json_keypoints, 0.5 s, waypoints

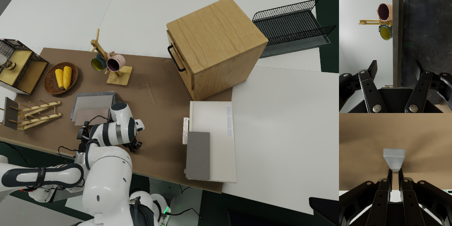R 290 -219 21, -45 3 -89, -5 -100 0, 14. L 379 25 126, 98 19 0, 0 -1 -100, 70. Camera 255 -583 921, 30 20 -93, 20 -97 -15
{"right": {"points": [344.5, -221.9, 127.6, 290.8, -202.0, 20.9, 289.2, -235.5, 20.7]}, "left": {"points": [261.6, 2.3, 126.7, 379.3, 25.1, 81.2, 379.4, 25.7, 171.6]}}

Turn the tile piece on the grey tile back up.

{"right": {"points": [346.4, -220.1, 130.6, 293.9, -191.0, 23.2, 291.6, -245.1, 23.3]}, "left": {"points": [261.5, 2.7, 127.6, 379.3, 25.6, 117.3, 379.3, 25.7, 137.6]}}
